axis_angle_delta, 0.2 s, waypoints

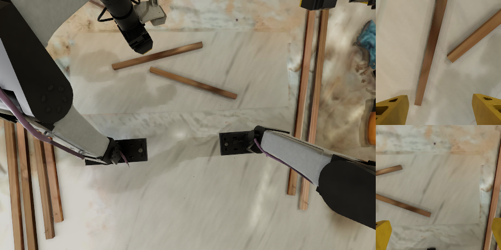R 274 -287 416, 44 -1 -90, -2 -100 1, 94. L 359 117 176, 1 -7 -100, -89 -46 2, 58. Camera 57 -1 674, 3 -3 -100, -7 -100 3

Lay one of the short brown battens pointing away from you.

left position: 1.8 -2.8 -5.4; rotation: 0.30 0.03 -0.95 14.8; gripper: 5.4
